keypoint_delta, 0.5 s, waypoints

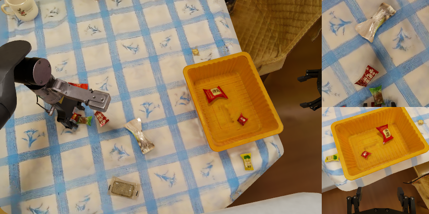R 382 719 341, -64 77 6, 9 0 100, 70. L -244 813 308, 17 98 -5, -26 0 -97, 48. Camera 861, 0 92 38, 100 0 0

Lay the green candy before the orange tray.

R500500500500500496500500505 L511527499498499494502499507
